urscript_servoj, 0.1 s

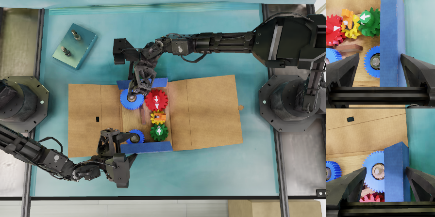R joints -16 28 3 48 41 -46, 54 74 73, -34 54 -77, 93 5 -37, 61. L joints -38 13 30 64 46 -80, -146 67 77, 33 -63 -70, -92 -6 -38, 64. Camera -160 -29 823, 18 0 -98, 0 -100 0
servoj([-0.2860, 0.4864, 0.0579, 0.8396, 0.7072, -0.7947]) # right
rq_move(10) # right
servoj([-0.6701, 0.2245, 0.5150, 1.1202, 0.8093, -1.4001]) # left
rq_move(0) # left

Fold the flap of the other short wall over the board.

servoj([-0.2950, 0.4884, 0.0487, 0.8364, 0.7156, -0.7969]) # right
rq_move(13) # right
servoj([-0.6793, 0.2268, 0.5037, 1.1093, 0.8198, -1.3914]) # left
